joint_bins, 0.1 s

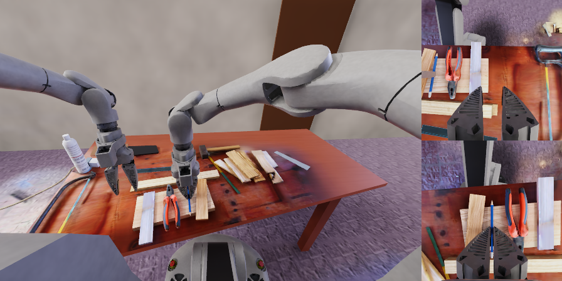R joints 16 8 -122 -63 8 34 60, 194 121 45, 0 0 -100, -19 98 0, 6. L joints -38 53 148 -79 0 -61 -55, 177 355 100, -17 -5 -98, -27 96 0, 57. Base. Camera -240 26 562, 86 1 -51, 0 -100 -1

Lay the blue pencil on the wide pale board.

128 129 128 128 128 128 127 0 128 128 128 128 128 128 128 123 128 128 128
